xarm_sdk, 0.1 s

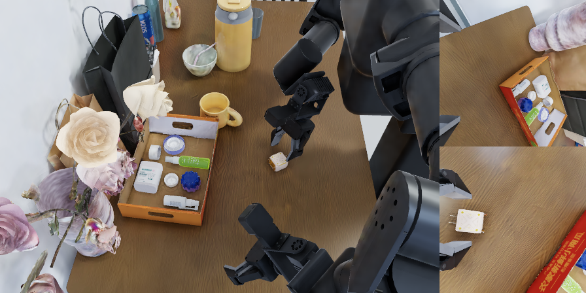R 150 19 71, 28 22 -94, 62 -79 0, 61. L 263 359 151, 58 -40 -71, -57 -82 0, 106. Camera 275 698 950, 5 -61 -79, -100 -7 -1
right.set_servo_cartesian([149.6, 18.8, 71.1, 179.9, -20.5, 38.0])
right.set_gripper_position(490)
left.set_servo_cartesian([263.0, 358.5, 150.7, 179.9, -44.9, -34.6])
left.set_gripper_position(844)

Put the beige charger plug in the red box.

right.set_servo_cartesian([145.7, 17.7, 69.2, 180.0, -20.2, 38.0])
right.set_gripper_position(500)
left.set_servo_cartesian([263.1, 358.7, 150.6, 179.9, -44.9, -34.6])
left.set_gripper_position(841)
